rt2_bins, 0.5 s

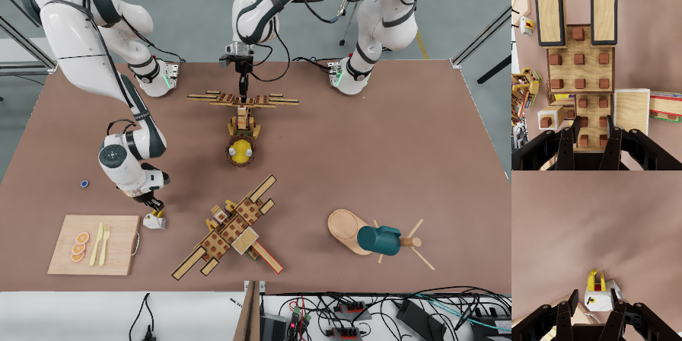R 672 -412 86, 22 -12 -97, 47 88 0, 56. L 198 -38 162, 55 -4 -83, -83 6 -55, 46. Camera 827 28 939, -34 -2 -94, 0 100 -2

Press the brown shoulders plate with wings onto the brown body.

0 128 128 128 128 128 128 96 129 128 127 128 128 128 238
